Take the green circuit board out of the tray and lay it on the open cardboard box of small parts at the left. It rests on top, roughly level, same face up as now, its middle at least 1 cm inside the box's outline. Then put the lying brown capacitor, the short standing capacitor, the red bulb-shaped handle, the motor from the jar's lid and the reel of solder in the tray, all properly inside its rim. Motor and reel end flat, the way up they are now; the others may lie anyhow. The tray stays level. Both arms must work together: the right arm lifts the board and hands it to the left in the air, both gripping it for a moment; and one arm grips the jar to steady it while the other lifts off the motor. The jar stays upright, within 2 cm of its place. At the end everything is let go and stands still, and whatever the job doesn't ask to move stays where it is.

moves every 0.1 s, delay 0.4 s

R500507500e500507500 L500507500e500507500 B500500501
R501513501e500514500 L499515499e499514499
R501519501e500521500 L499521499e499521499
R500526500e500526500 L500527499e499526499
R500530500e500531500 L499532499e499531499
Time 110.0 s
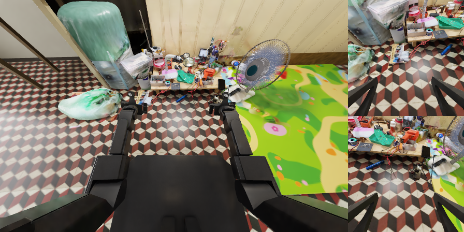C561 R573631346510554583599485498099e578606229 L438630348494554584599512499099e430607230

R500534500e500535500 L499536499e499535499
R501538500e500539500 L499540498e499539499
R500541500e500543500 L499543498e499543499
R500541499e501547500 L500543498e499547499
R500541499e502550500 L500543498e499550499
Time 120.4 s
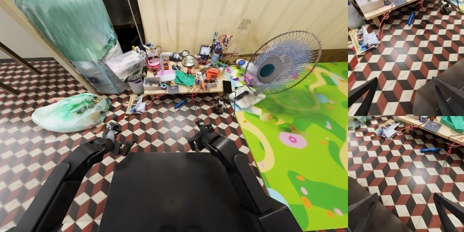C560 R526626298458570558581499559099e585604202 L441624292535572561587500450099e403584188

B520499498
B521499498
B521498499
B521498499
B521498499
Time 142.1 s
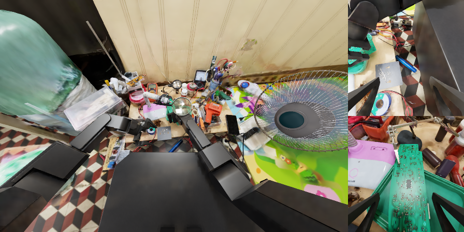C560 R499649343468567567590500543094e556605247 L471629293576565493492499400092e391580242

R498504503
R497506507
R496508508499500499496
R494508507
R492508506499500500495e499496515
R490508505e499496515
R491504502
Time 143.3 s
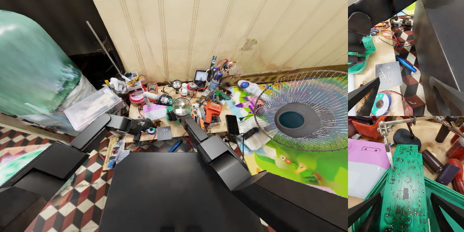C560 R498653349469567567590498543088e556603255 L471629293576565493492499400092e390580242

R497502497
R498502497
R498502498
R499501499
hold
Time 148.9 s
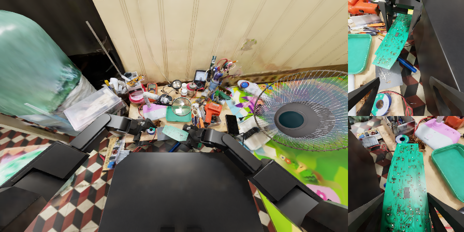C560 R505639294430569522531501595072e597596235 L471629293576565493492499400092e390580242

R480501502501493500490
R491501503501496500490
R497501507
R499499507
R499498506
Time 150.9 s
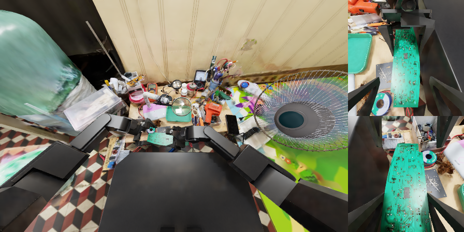C560 R489639290427568504506500600072e588598248 L471630293575566495492501400092e391581242

L515516494498499499495
L515514495499499499495
L514513493
L513512494
L510509495
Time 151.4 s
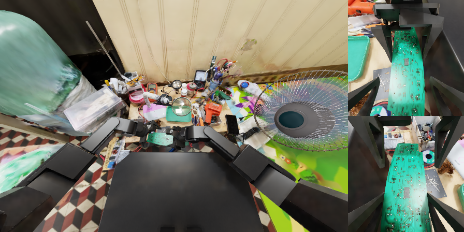C560 R489639290427568504506500600072e588598248 L478635293577564496493503400090e396585242

L507506495
L506505495
L506505496
L505505496
L506505496
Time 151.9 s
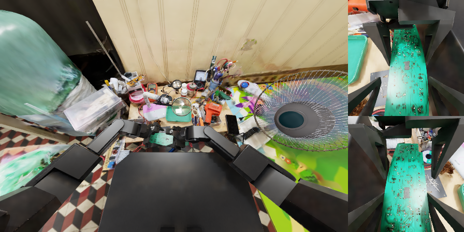C560 R489639290427568504506500600072e588598248 L481638292577564496493502400087e398587242

L505504496
L503503497
L500502499
hold
hold
L500503499500500500495
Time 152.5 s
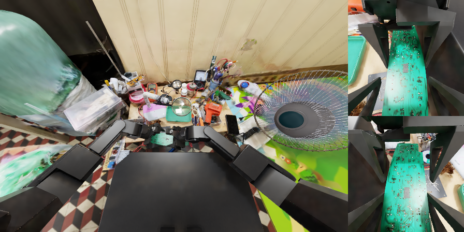C560 R489639290427568504506500600072e588598248 L483639291577563495493501400087e399588241

L500504498500500500495
L500503498499500500473
L501502499500500500476
L501500500500500499486
L501500500500500500487
L501501500500500500487
hold
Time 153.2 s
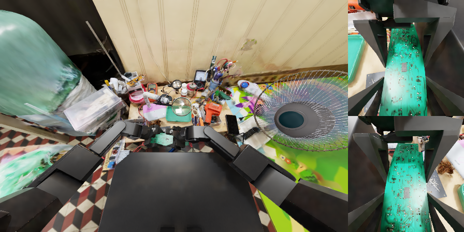C560 R489639290427568504506500600072e588598248 L482640291577563495493501400072e399588241

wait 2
R500501500500500500518
R500501500500500500518
R500501500500500500513
hold
R503496500
R506491500
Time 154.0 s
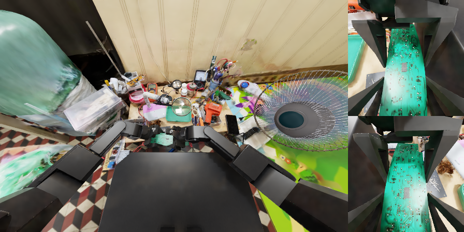C560 R489639290427568504506500600087e588598248 L483640291577563495493501400072e399588241

R510485500 L487499505500494500490
R513482501 L475497510500487499490
R515487502 L457495514501479499490
R511491501 L444493518501475500490
R512502505501501499492 L444490518502475500490
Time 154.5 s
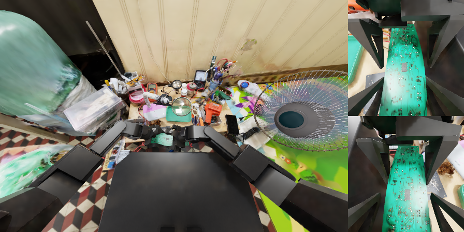C560 R488636290427568504506501600088e589598248 L483640291578563497495501400072e398587238

R515512509502500498492 L447489519502475500490
R524526517504500496478 L449488518502475499490
R530534523504501495483 L448488518502475500490
R533538524503501494476 L448488518502475500490
R532538523503500493485 L448487519503475500490
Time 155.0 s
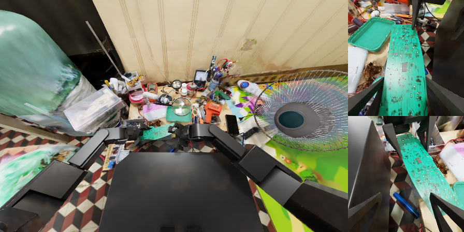C560 R492633290426568505505499600080e592596248 L461638300574560530538499408072e392584224

R526530525502500494483 L454493518502479499490
R521522528501501495491 L461500516502483499490
R514512530501501496491 L475510512501490500490
R508506527500501497500 L485518506500495500490
R502502525500500498495 L491517505
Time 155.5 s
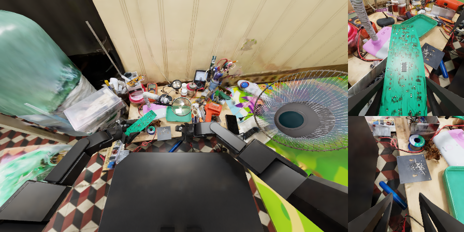C560 R502647301430571509504491599043e594593254 L436635308554558560574500433072e390582211

R499500524 L494514506
R500500525500500499495 L497506507
R502501525 L499501505
R502501525500501498495 L501498504
R502502524 L501498504
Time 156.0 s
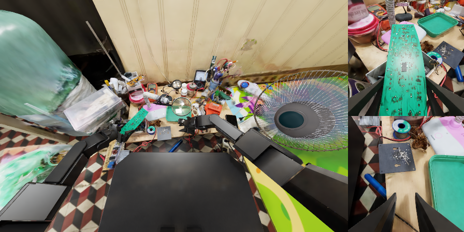C560 R505649314432573510504489599031e592590263 L428641311548558566581500441072e391582210

R501501521 L501498504
R503502517 L501498504
R503503509 L501498504
R503504503 L501500503
R502504499
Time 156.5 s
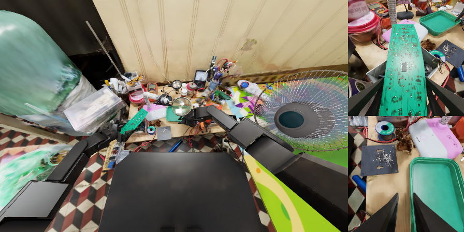C560 R505648326433573511504489599025e588587271 L428642311548558566581500442072e392583211

R501503499
R501503499
R501503500
R501503500
hold
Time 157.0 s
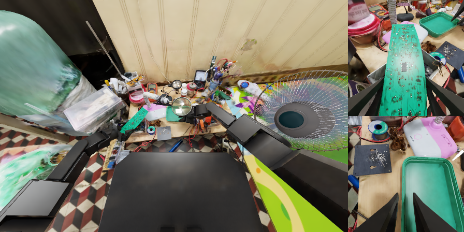C560 R505648328433574511505489599025e587585274 L428641312548558566581500441072e392583211

hold
hold
R499506499 L499502499
R499512498 L499504498
R498517496 L499504498500500500515
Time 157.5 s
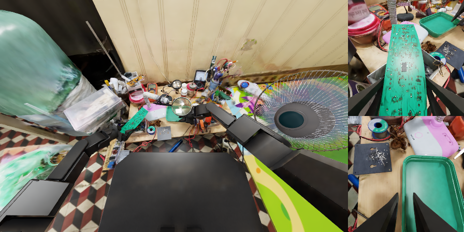C560 R506648328434574511504489599025e587586274 L428641312548558566581500441072e392583211

R499519496 L499503498500500500515
R499515492498501499500 L500502498500500500511
R499511489498503499500 L500503498
R497506488499504500500 L498496496
R495505482498503502500 L497491494
R494502482498503503500 L496477485
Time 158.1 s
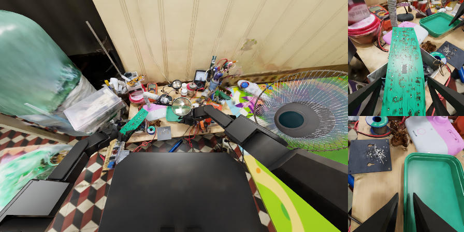C560 R505654328434575511504489599025e585586273 L428641312548557567581501441085e392583211

R497500486499504502500 L496465477
R497500486499504502500 L496463474
R497501484499504502500 L498464478
R498502484499504501500 L500472484
R499502484499504502500 L499480487
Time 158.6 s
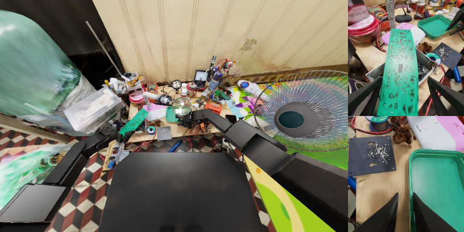C560 R503655324436575515509488599025e585589269 L428636307549558566581498442085e391581207

R501501489499502502500 L498488494
R504502492 L497493498
R505502497 L496495500
R505502497 L496496500
R505502497 L496496500
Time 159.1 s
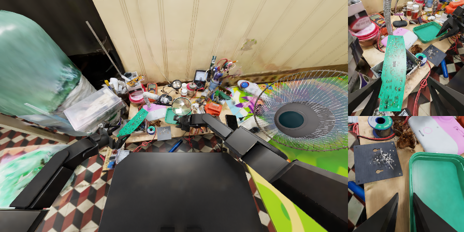C560 R501655319436574518514488598025e585592264 L429626299549557566581499441085e388574197

R505502497 L496496500
R504503497 L497497499
R502503496
R500502497
R500502499
hold
